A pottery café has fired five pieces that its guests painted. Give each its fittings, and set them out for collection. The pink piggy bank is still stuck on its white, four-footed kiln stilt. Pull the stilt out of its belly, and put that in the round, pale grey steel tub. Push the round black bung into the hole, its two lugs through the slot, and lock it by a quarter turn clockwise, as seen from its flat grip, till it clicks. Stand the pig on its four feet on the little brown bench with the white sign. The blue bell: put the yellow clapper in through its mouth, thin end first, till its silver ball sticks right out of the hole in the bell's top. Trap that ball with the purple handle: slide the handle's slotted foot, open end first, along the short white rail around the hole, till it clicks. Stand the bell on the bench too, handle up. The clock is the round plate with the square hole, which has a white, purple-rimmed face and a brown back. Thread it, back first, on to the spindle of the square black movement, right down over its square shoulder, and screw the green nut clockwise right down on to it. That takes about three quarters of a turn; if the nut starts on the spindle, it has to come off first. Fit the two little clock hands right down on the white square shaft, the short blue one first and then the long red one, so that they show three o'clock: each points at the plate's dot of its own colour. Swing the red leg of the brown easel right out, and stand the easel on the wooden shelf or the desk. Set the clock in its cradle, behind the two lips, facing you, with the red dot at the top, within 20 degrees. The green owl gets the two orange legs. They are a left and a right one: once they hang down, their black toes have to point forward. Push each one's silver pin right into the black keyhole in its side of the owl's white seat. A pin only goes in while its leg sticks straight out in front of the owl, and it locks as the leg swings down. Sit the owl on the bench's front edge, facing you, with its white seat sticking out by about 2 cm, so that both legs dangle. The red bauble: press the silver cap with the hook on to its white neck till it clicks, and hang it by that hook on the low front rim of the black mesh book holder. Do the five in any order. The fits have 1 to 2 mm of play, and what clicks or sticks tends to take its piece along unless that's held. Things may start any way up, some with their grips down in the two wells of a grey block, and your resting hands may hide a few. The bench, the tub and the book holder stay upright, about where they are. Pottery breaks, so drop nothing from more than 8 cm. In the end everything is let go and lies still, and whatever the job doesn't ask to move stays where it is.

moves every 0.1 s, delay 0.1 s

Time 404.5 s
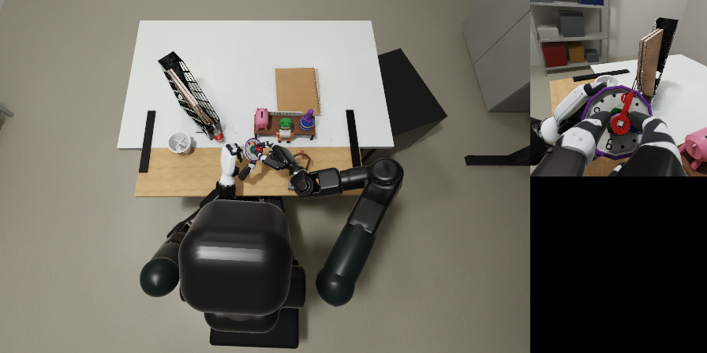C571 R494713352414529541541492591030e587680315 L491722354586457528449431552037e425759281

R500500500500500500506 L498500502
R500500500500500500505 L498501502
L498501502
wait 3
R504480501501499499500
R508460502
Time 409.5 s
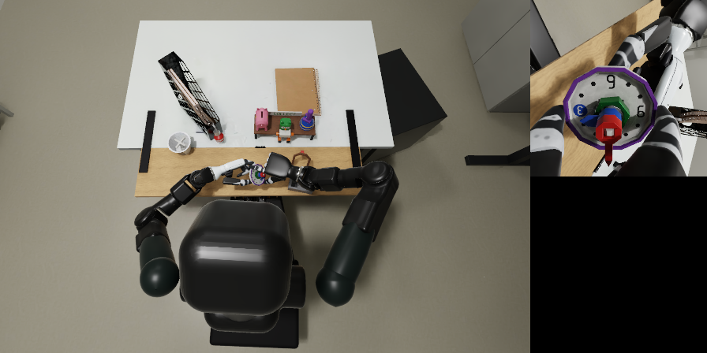C571 R494746342427565519445427540079e586688316 L493748339592492462538517591042e400745292

L500500500500500500505
hold
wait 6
L491513504
L481526509
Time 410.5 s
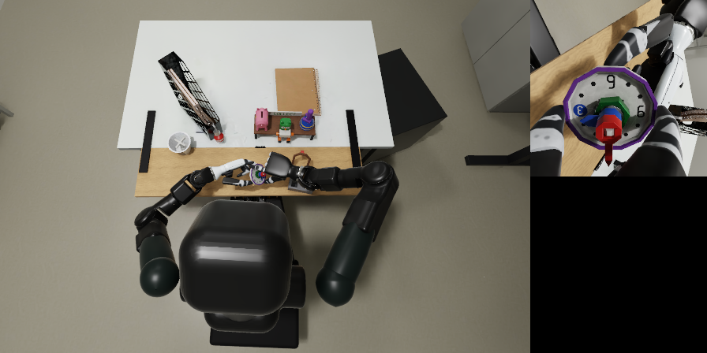C571 R494746342427566519445427540079e587688316 L493748339592492462539516591049e400745292

L482528509
L487523507497499501500
R509500502508503494490 L493512503
R519500505516506487490 L497506501
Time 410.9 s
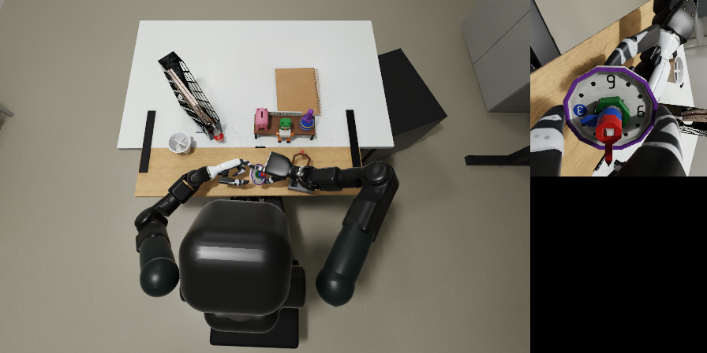C571 R495747343430567523443427538079e588689314 L488756342592491462539516591049e400745292

R523497505521507483490 L499502499
R524493511525508482490e543555464
R536507508521512483490 Le503505496
R543528499516513480490 Le504505496
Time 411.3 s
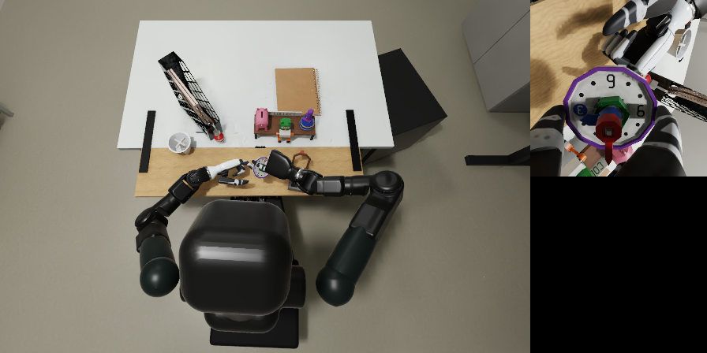C571 R504744348454570554425436518079e595697308 L488756342592491461540517590049e401746292

R532516499519511481490e510536480
R524507501521509483490
R522508500521508483490
R522506502522508482490e498528488
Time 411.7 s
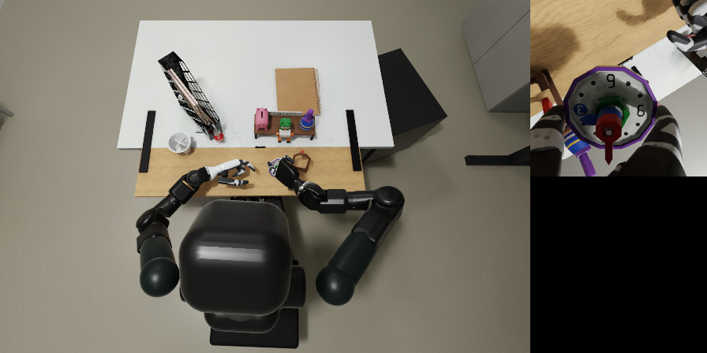C571 R518747350484557580411456513079e599710301 L488756342592490461540517590049e401746291

R523505505522508481490e499534483
R525512503520509481490
R526514502520509481490
R525510505522509481490e499533477
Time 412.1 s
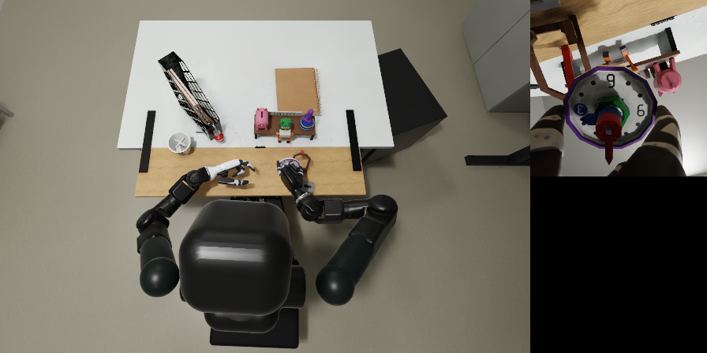C571 R527746352504532595404476512079e598719297 L488756342592491462540517590049e401747291

R524509505521508482490e499533474
R524516502518509483490 Le504504497
R519523505512506487490 Le504505496
R512525509508503491490
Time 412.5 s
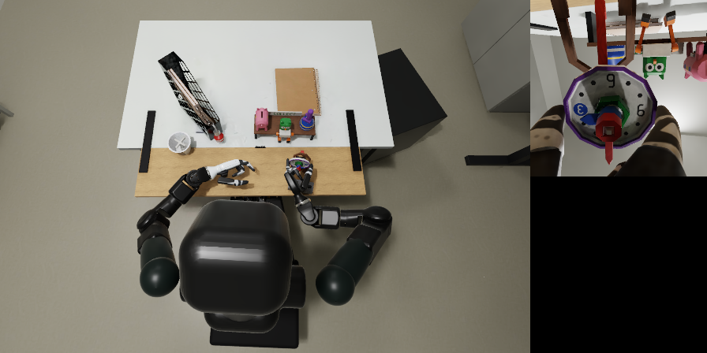C571 R537748355519499598402498519079e597728290 L488756342592491461540517590049e402747290

R505520509505501496490e494516490
R501516507e494514491
R499511502
R498505499
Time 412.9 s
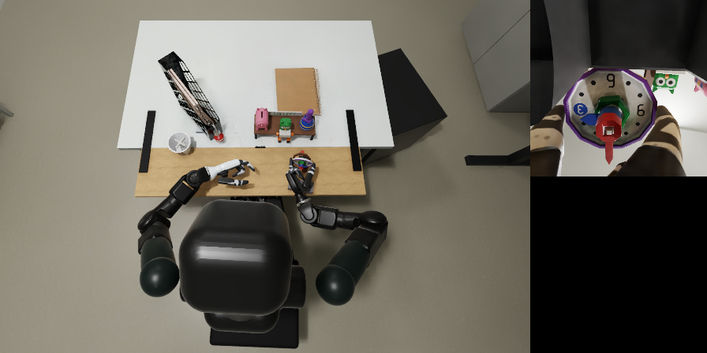C571 R540755359521492597402503522079e596733287 L488756342592491462540517590049e402748290

R497499500
R498498501
R498498501
R498497501
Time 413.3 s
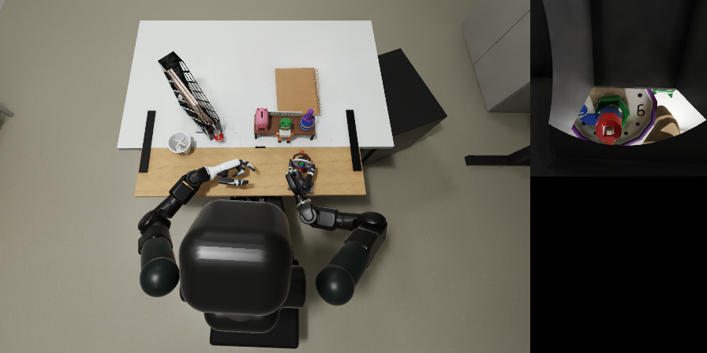C571 R540756358521493597402503522079e595733287 L488756342592491462540517590049e402748290

R498498500
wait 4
R500500500501501501490
R500500501501502501490
R500504501
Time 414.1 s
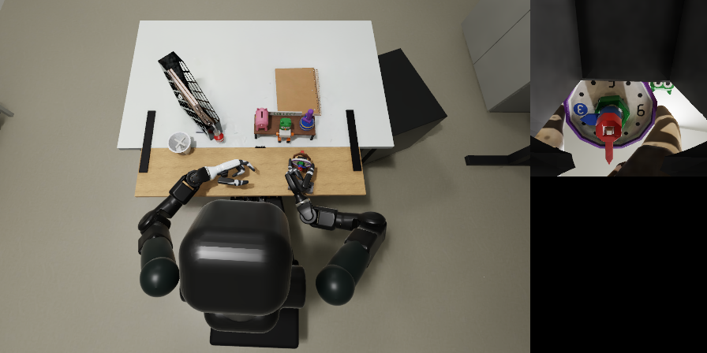C571 R539755359521491597402502521079e595734287 L488756342592491462540517590050e402748290

R500507501498501500490
R500509501
R502507502496501501490
R502505502493500501490
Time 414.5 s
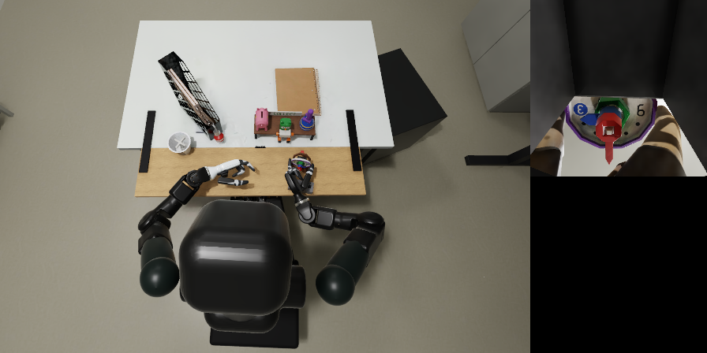C571 R539758359522494597403502523079e594734287 L488756342592491462540517590050e402748290

R503503504489500502490
R502500505486500503490
R504497508486501502490
R503496508486500502490
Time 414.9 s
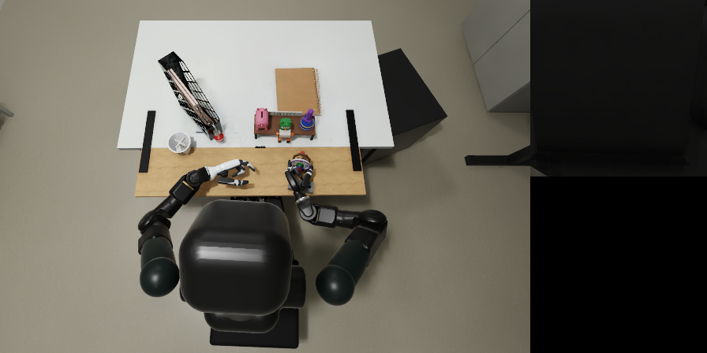C571 R539762360523516596403502523079e596731289 L488756342592491462540517590050e402748290

R502496508487500503490
R502496508488500503490
R501498506493500501490
R500500504497500500490
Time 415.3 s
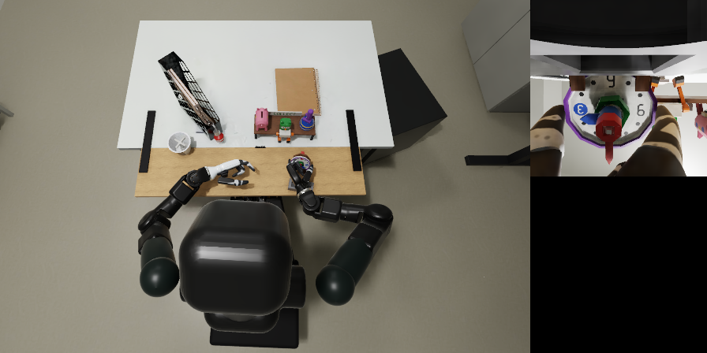C571 R539762362522533592403501522079e597726292 L488756342592491462540517590050e402748290

R500502502e500503498
R500503500e500505496
R500507497
R500507497
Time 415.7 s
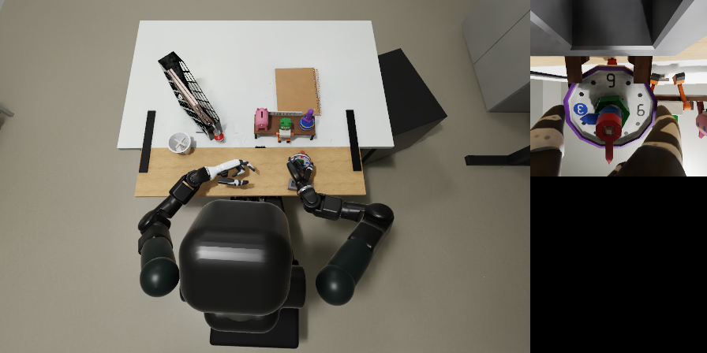C571 R539762362521534592403501522079e598725292 L488756342592491462540517590050e402748290

R501504498
R501502499
hold
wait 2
R500501500500500499521 L490490494
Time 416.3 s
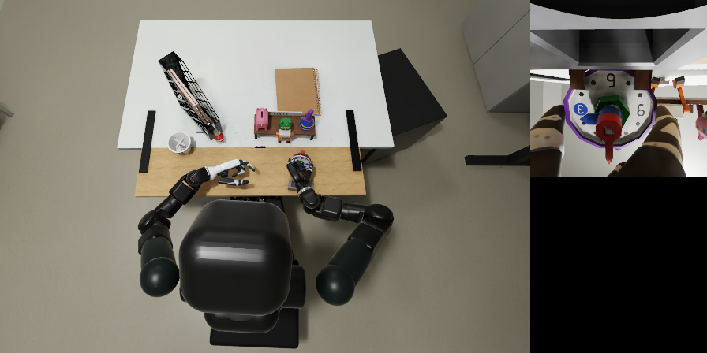C571 R540763362521534592403501522079e598726292 L488756342592491462540517590050e402748289

R500500500500500500521 L480480487501500501500
R500500500500500500516 L476478486
R500500500500500500505 L477482488
L483488490
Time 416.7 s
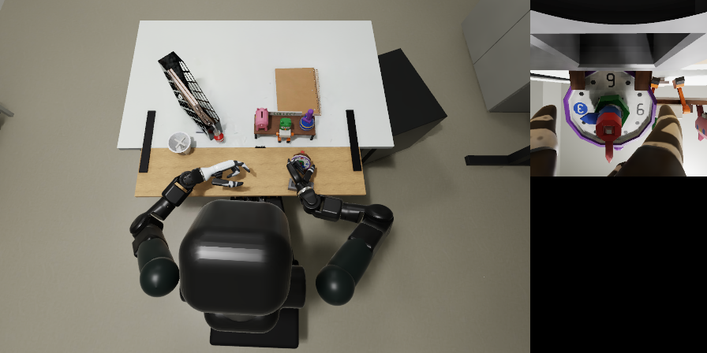C571 R539763362521534592403501522088e598726292 L482750338592491461539516590050e396746287

L488491492
R496482493 L493496496
R492464487 L497498498
R495460483497498511500 L498499499
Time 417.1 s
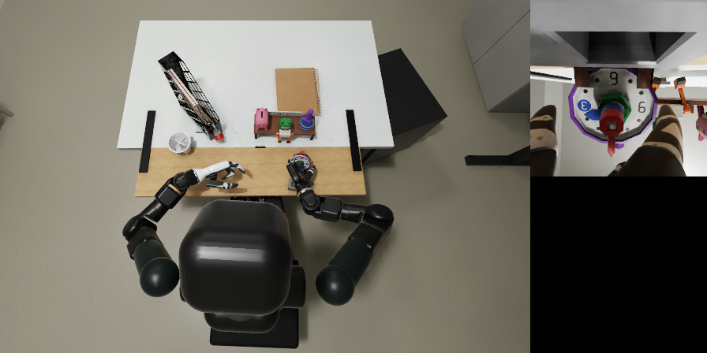C571 R539761359522535591403502523088e599725291 L478747336592492462539516591050e391744285

R503464484494497522500
R520481487492498527500
R532493490490499529500e540488455
R538503489489501527500e537493450
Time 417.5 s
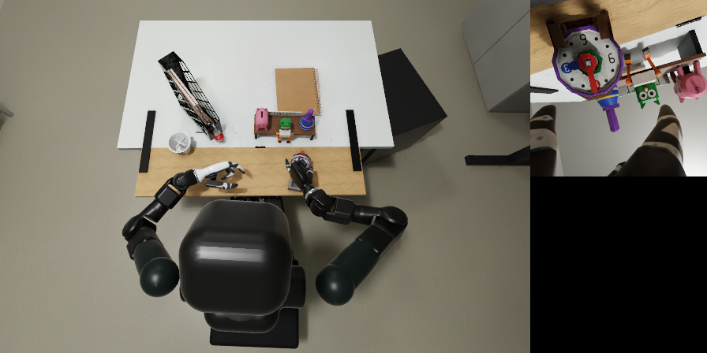C571 R536747354501545589406470516088e606719286 L478747336592492462539517590050e391744285

R538508487488501525500
R531511487489500520500
R527506492492501516500e514501465
R520505494494501511500e507508471
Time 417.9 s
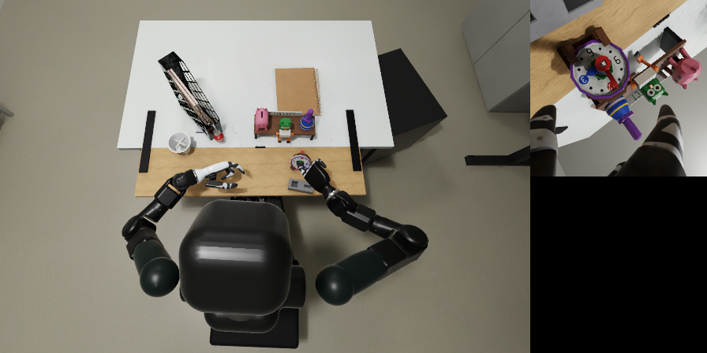C571 R546744351479551583424438519088e616717271 L478747336592492462539517590050e391744285

R512512491494500508500
R505513492495500505500
R503505497
R501501499
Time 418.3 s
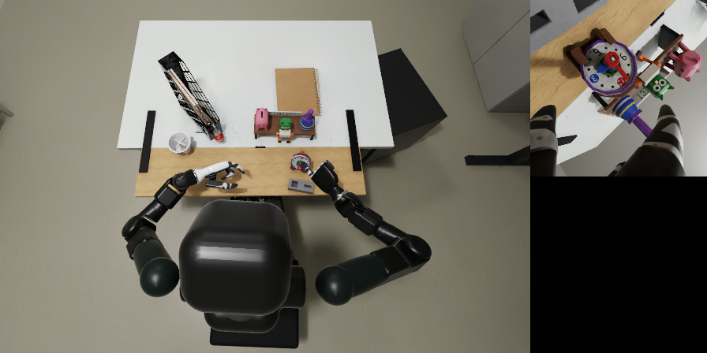C571 R549748349475554580429434522088e618718265 L478747336592492462539517590050e391744285

hold
hold
hold
hold
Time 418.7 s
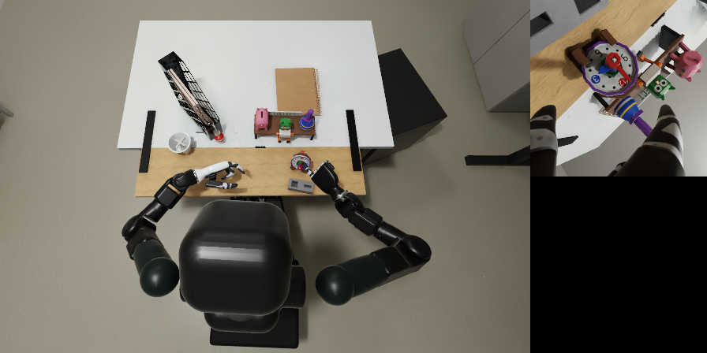C571 R549748349475554580429433522088e618718265 L478747336592492462539517590050e391744285

hold
hold
hold
hold
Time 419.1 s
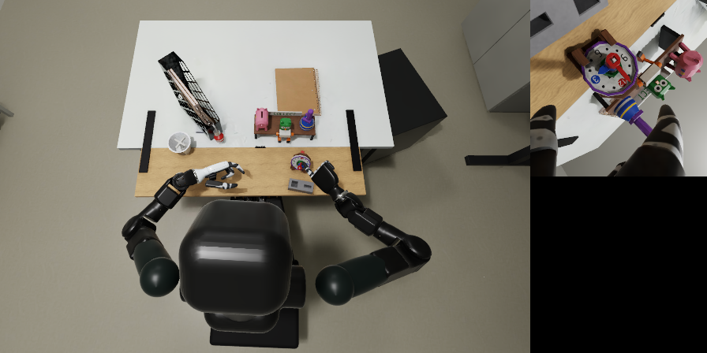C571 R549748349475554580429433523088e618718265 L478747336592492462539517590050e391744285

hold
hold
hold
hold
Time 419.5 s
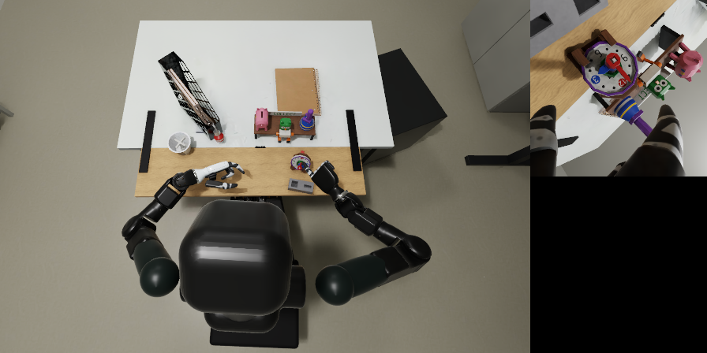C571 R549748349475554580429433523088e618718265 L478747336592492462539517590050e391744285

hold
hold
hold
hold
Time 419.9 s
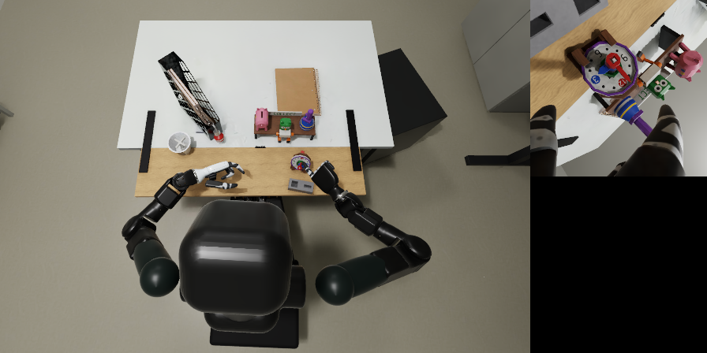C571 R549748349475554580429433523088e618718265 L478747336592492462539517590050e391744285

done
